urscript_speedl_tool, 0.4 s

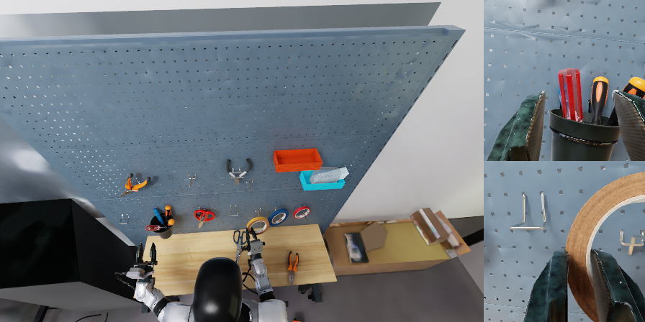R 30 906 375, -22 -15 96, 97 2 22, 18. L -390 856 287, -2 -48 88, 100 -6 -1, 45. Camera 1145, 0 75 66, 100 1 0

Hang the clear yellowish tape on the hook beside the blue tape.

speedl(in_tool([-0.047, 0.004, 0.074, -0.01, 0.14, -0.01]), a=5) # right
rq_move(255) # right
speedl(in_tool([0.000, 0.000, 0.000, 0.00, 0.00, 0.00]), a=5) # left
rq_move(111) # left
